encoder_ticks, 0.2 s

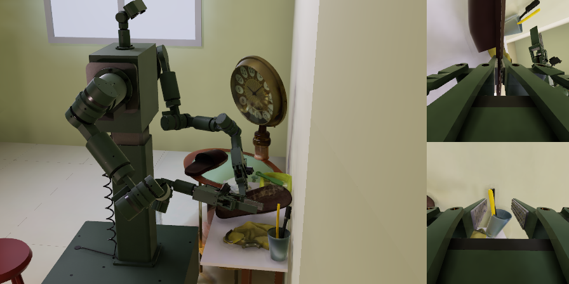R joints 138 -66 -26 96 -33 -112 -70, 513 -367 167, 93 -36 -5, -34 -90 26, 48. L joints -105 -112 128 -72 -39 51 -18, 462 -153 95, 15 -88 -45, -25 -47 85, 4. Camera 518 -1775 908, -10 93 -34, 99 10 0
3617,1301,1749,3141,1670,775,1250,48,849,777,3507,1224,1601,2627,1840,4

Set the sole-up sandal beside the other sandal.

3617,1301,1749,3141,1670,775,1250,50,857,778,3514,1191,1617,2643,1814,0
